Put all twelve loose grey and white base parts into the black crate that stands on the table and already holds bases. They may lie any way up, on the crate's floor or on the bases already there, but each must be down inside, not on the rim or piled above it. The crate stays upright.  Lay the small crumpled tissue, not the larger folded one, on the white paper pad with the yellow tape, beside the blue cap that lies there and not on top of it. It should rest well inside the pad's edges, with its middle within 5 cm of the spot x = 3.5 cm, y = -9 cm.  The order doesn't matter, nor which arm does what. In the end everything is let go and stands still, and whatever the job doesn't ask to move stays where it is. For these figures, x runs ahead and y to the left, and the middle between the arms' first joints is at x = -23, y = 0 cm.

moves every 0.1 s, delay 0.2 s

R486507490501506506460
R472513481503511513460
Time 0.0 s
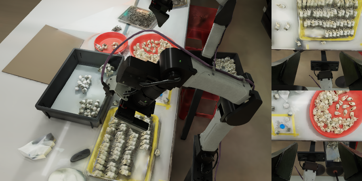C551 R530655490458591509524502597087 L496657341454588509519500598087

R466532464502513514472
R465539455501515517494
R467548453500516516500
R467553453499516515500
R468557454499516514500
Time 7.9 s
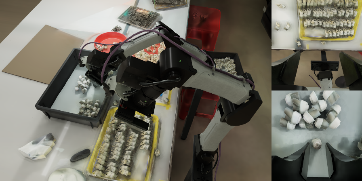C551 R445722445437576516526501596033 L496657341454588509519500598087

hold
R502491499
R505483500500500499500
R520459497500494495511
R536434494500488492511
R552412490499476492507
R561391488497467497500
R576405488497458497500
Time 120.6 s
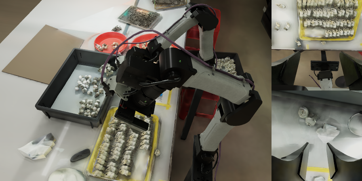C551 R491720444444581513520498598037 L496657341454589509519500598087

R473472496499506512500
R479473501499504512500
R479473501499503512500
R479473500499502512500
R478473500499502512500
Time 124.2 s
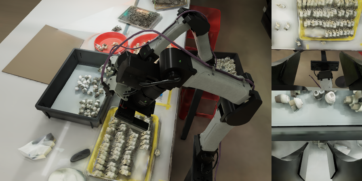C551 R478719440433572517529504596037 L496657341454589509519500598087

R511527505501499494500
R511527505502500494500
R510524505501500494500
R506515503501499496500
R502505501
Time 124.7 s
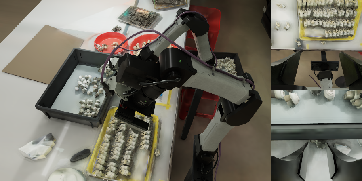C551 R481725442437575519529501596037 L496657341454589509519500598087

hold
R500499497
R501500498
hold
hold
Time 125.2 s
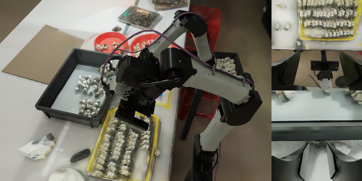C551 R481726442437575519529500596037 L496657341454589509519500598087

hold
hold
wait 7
R500499500500500500476
R500499499500500500476
R500499499500500500485
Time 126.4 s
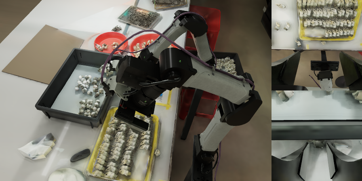C551 R481726442437576518528501596028 L496657341454589509519500598087

R500499500500500500491
R500499500500501500491
R500499500500501500491
R509486504500501498490
R519473510501501496490
R536450512503500494490
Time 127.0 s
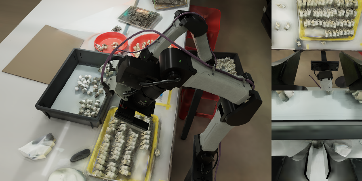C551 R481726442437576518528500596022 L496657341454589509519500598087

R549431513504500493490
R532424508504499496490
R513429504504499498490
R472446499503498501490
R446458498503497504490
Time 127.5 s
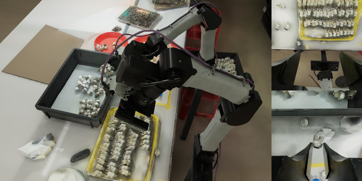C551 R488699444437575518528501596022 L496657341454589509519500598087

R424487501503497505490
R416514506502498504490
R420538511501499503490
R422544509500499506490
R439541505499499508490
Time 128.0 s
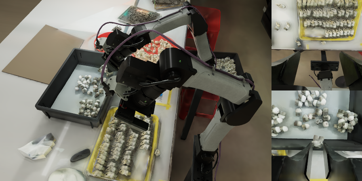C551 R461697444432571518526500597022 L496657341454589509519500598087

R451536502499500509490
R470526501499500506490
R480519502499500504490
R485506502499500504490
R487498503499500504490
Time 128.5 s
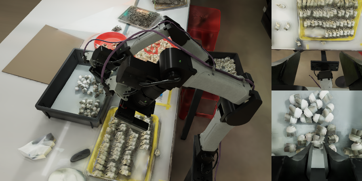C551 R449717445432571519526499597022 L496657341454589509519500598087

R488498503499500504490
R489499502499500503490
R490499502499500503490
R490499502
R491499502
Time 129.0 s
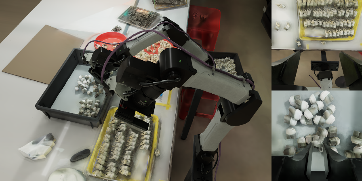C551 R447717446431570518526500597022 L496657341454589509519500598087

R493499501
R497499500
R498499499
hold
hold
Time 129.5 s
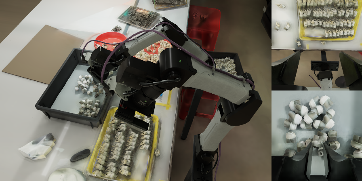C551 R446717446430569518526501597022 L496657341454589509519500598087

hold
hold
hold
R501501500500500500514
R501501500500501500512
R501501500500500500509
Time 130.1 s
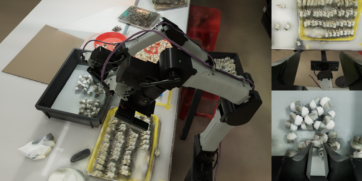C551 R445717446430569518526502597024 L496657341454589509519500598087

hold
hold
R502501500
R503493500500501499500
R505484500501501498500
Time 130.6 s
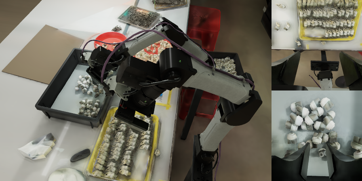C551 R445717446429568518526502597034 L496657341454589509519500598087

R515461498501501500509
R525439496501502503509
R545425490501503507506
R561412485500503513500
R571427479500503515500
R569446476499502517500
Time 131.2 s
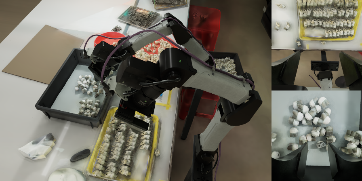C551 R455704444428567518526501597043 L496657341454589509519500598087

R553485482499502514500
R539514487499502511500
R518537497500503507500
R505547504500503505500
R500535506501503503500
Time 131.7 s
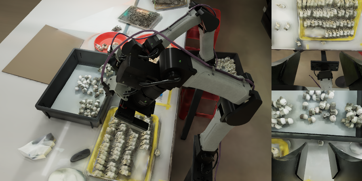C551 R478704436422561515521503598043 L496657341454589509519500598087

R504533508502503499500
R506519507502503498500
R505507506502503500500
R503501505501503501500
R504502506501503501500
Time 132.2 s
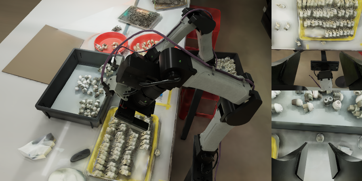C551 R479715436422561515521502598043 L496657341454589509519500598087

R505503506502503500500
R505503506502503500500
R504502506502503500500
R503500504
R502499502
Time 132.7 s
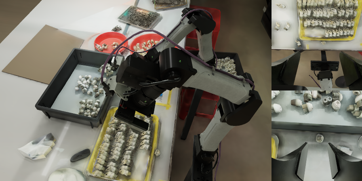C551 R479715437422561516522501598043 L496657341454589509519500598087

R501498501
R500497500
R499497499
R499497499
R499497499
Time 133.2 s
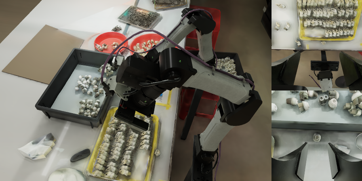C551 R479716438422560518524501597043 L496657341454589509519500598087

R499497499
R499497499
R499497499
R499497499
R499497499
R499497500
R499497500
R499497499
R500497499
R500497499
R499498500
R493503499499499501500
R487508498498499503500
R484516497498499503500
R483526499
R486534501500499498500
R488534503501499497500
R491526501500498497500
R492519500500498498500
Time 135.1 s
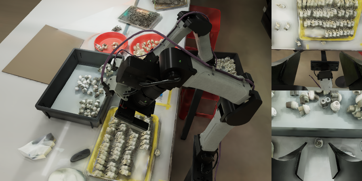C551 R476722438422559519525502597043 L496657341454589509519500598087

R493514499
R493512498500498498500
R494513498500497498500
R495513498500498497500
R496514499500498497500
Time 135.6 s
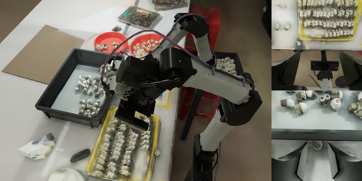C551 R475723439421559519525502597043 L496657341454589509519500598087

R496514499500498497500
R498513499500498497500
R499508499
R498501498
R498498499
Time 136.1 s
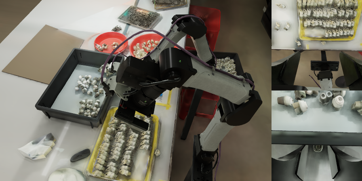C551 R475727439423561518524502597043 L496657341454589509519500598087

hold
hold
hold
R500500500500500500470
R500500500500500500470
